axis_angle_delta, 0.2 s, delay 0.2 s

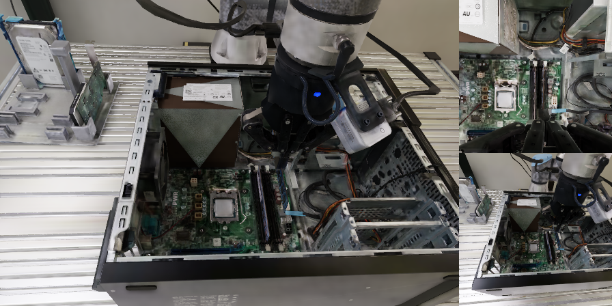R 462 -9 141, 0 0 -100, 5 100 0, 1. Camera 719 -130 462, -64 12 -76, 10 99 7

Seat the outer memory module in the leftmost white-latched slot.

position: 0.7 0.8 -6.6; rotation: 0.08 0.72 -0.69 0.2; gripper: 0.0
